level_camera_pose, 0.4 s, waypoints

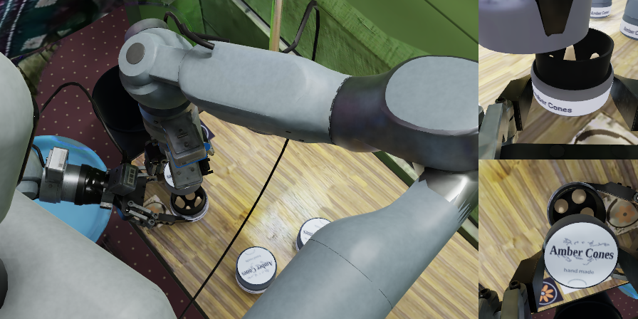R -93 883 418, 0 100 0, -94 0 -35, 62. L -87 948 393, 96 28 -6, -6 0 -100, 62. Camera 960, 0 89 45, 100 0 0
R477721354500600500406500465062 L478737348596528494494500400062

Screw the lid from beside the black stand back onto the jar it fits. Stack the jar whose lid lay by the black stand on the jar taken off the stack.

R478722349501600500406501465055 L478737348596528494494500400053
